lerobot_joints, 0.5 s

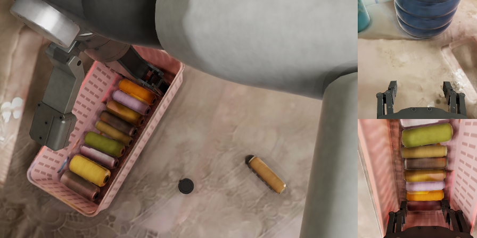R joints 93 -1 -119 -80 10 6 62, 361 51 24, 0 -1 -100, 32 95 -1, 55. L joints 75 33 -82 -125 -52 33 -53, 257 438 240, 74 -30 -60, -36 -93 1, 72. Camera 187 -178 692, 18 24 -95, 20 -96 -20
{"right_j1.pos": 92.7, "right_j2.pos": -1.2, "right_j3.pos": -118.8, "right_j4.pos": -80.2, "right_j5.pos": 10.1, "right_j6.pos": 5.6, "right_j7.pos": 61.9, "right_grip.pos": 75, "left_j1.pos": 74.6, "left_j2.pos": 33.0, "left_j3.pos": -81.7, "left_j4.pos": -125.1, "left_j5.pos": -52.3, "left_j6.pos": 33.5, "left_j7.pos": -52.9, "left_grip.pos": 100}

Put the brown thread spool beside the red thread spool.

{"right_j1.pos": 92.4, "right_j2.pos": -1.4, "right_j3.pos": -118.6, "right_j4.pos": -80.8, "right_j5.pos": 9.9, "right_j6.pos": 6.7, "right_j7.pos": 61.9, "right_grip.pos": 96, "left_j1.pos": 74.6, "left_j2.pos": 33.0, "left_j3.pos": -81.7, "left_j4.pos": -125.1, "left_j5.pos": -52.3, "left_j6.pos": 33.5, "left_j7.pos": -52.9, "left_grip.pos": 100}
